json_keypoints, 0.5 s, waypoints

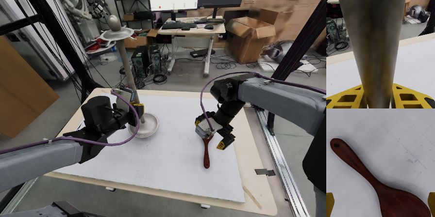R 342 -97 78, -24 32 -92, 71 70 6, 93. L 397 191 181, 90 -32 -28, -34 -94 0, 19. Camera 54 6 555, 65 16 -74, 16 -98 -8
{"right": {"points": [370.6, -135.9, 187.9, 301.6, -136.3, 74.6, 382.3, -57.6, 81.5]}, "left": {"points": [288.3, 229.9, 215.1, 390.1, 172.6, 181.3, 403.2, 209.1, 181.5]}}

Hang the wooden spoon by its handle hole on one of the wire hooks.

{"right": {"points": [365.1, -134.4, 185.9, 287.6, -138.8, 78.4, 366.6, -58.0, 77.5]}, "left": {"points": [288.1, 229.5, 213.7, 392.7, 180.5, 179.8, 399.7, 199.7, 179.8]}}
